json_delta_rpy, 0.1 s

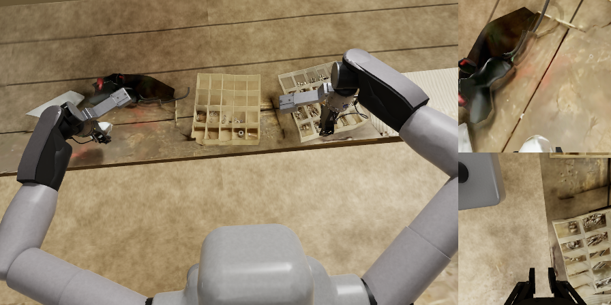R 458 -249 172, 0 0 -100, 99 -14 0, 17. L 559 409 91, 38 -1 -92, -80 -50 -32, 51. Camera 2 44 1101, 40 -2 -92, -9 -100 -2

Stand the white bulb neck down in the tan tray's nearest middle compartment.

{"right": {"grip": 0.24}, "left": {"position": {"x": -0.6, "y": -26.7, "z": 3.8}, "rotation": {"roll": -3.6, "pitch": -3.1, "yaw": 2.0}, "grip": 0.14}}
